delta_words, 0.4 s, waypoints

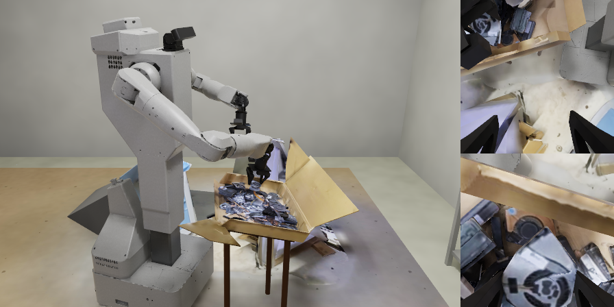R 124 845 1885, -23 97 8, 92 19 34, 61. L 48 678 2048, -7 91 -40, -99 0 17, 63. Camera 914, 0 34 94, 100 0 0

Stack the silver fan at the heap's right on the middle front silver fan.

R right 2 down 12 away 2 tipaway 0 close 41 L right 0 tipaway 0 open 1
